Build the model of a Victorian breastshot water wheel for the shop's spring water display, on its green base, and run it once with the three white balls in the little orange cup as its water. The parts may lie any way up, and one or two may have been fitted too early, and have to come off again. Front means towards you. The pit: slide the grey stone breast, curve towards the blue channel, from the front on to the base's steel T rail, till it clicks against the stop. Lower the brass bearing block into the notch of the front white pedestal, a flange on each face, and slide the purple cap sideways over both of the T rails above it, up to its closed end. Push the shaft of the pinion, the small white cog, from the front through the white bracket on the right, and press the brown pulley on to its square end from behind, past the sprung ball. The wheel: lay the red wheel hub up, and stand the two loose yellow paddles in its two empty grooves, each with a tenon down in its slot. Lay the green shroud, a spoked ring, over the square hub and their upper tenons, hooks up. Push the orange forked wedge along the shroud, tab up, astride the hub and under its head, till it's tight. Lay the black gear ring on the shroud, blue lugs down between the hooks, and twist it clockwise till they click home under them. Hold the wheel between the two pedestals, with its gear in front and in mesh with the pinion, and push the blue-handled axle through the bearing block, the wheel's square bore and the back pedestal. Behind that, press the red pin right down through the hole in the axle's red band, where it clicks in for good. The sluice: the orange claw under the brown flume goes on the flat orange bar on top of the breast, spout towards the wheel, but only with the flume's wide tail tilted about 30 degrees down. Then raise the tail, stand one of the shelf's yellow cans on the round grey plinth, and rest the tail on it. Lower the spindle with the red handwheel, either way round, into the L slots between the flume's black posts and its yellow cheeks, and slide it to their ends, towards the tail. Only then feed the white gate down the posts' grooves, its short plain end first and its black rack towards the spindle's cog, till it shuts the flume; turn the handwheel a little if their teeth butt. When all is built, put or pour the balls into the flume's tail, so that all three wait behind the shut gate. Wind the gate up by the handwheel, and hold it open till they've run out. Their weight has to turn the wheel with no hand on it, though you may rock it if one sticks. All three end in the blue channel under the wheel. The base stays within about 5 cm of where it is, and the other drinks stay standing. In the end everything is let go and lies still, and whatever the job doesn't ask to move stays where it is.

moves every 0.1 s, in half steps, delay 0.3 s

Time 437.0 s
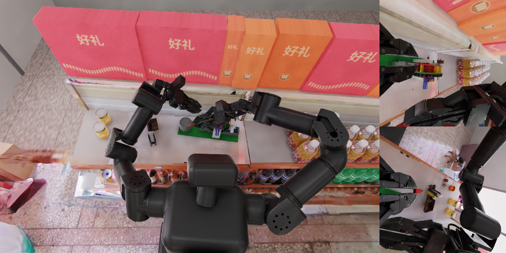C559 R507722389419558499475467591009e620663333 L516732416582557495495500400019e428729353

R548482550552454451492e445470521
R561480559549458446492e443472519
R573478567545464443492e444474516
R575468571540472444492e446476513
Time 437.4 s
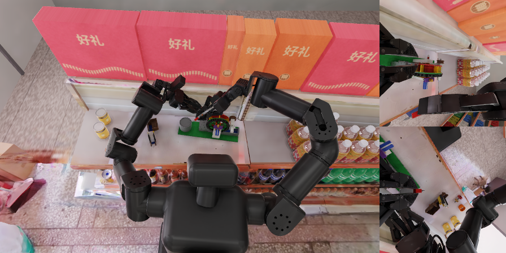C559 R514717396440580497433452556009e610657338 L516732416582557495495500400019e428729353

R580462570537480446492e451478509
R568456563531484452492e457482506
R559456553527490460492e465486505
R543464539520494471492e473490503
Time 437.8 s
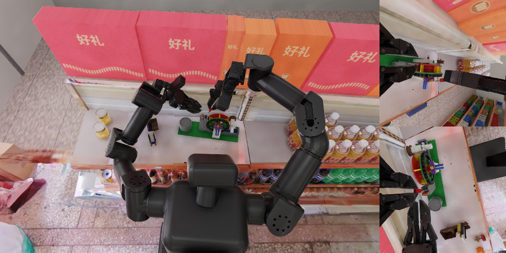C559 R531713409478597514406476524009e599652342 L516732416582557495495500400019e428729353

R526476522511496484492e484494501
R508488509503498493492e491498501
R501496502
hold
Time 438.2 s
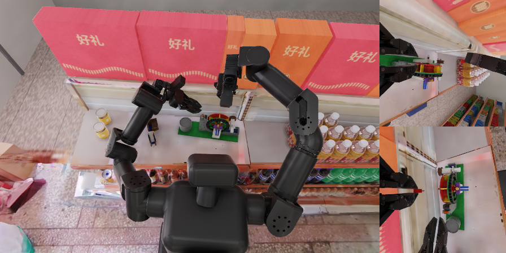C559 R542706419503596529401498514009e593650342 L516732416582557495495500400019e428729353

hold
hold
R498518501e502500499
R496564505500502500492e504504502
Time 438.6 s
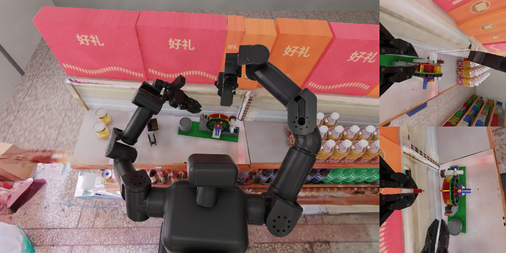C559 R543705419504595530401500514009e592649343 L516732416582557495495500400019e428729353

R502614503e505508504
R508640497e506510506
R514630491e506510506
R512590490e502506503
R509540492e501502502
